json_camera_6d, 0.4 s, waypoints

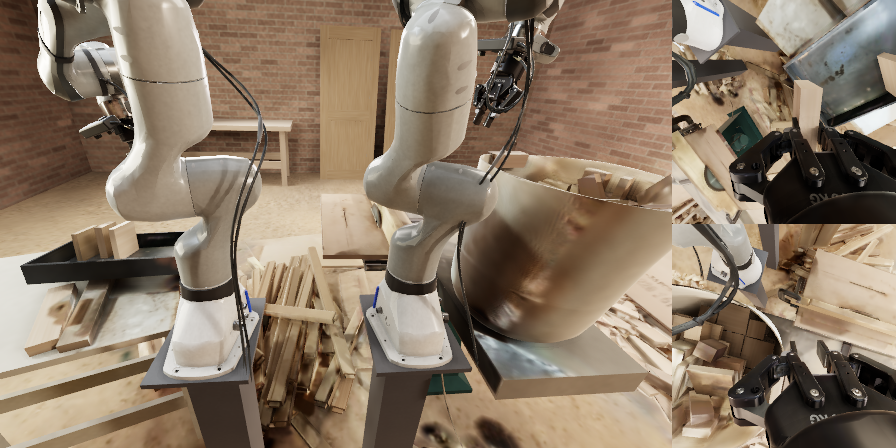R 400 -279 784, -30 88 37, -36 -47 81, 33. L -532 -137 854, 24 89 37, -88 5 47, 24. Camera 533, 3 -89 -45
{"right": {"position": [0.400, -0.279, 0.784], "rotation": [-0.884, -0.116, -0.454, -0.356, -0.465, 0.811], "gripper": 0.033}, "left": {"position": [-0.532, -0.137, 0.854], "rotation": [-0.401, 0.445, -0.801, -0.883, 0.046, 0.468], "gripper": 0.024}}

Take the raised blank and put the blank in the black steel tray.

{"right": {"position": [0.525, -0.235, 0.712], "rotation": [-0.879, 0.047, -0.474, -0.448, -0.416, 0.791], "gripper": 0.032}, "left": {"position": [-0.678, -0.094, 0.850], "rotation": [-0.138, 0.346, -0.928, -0.984, 0.056, 0.168], "gripper": 0.000}}
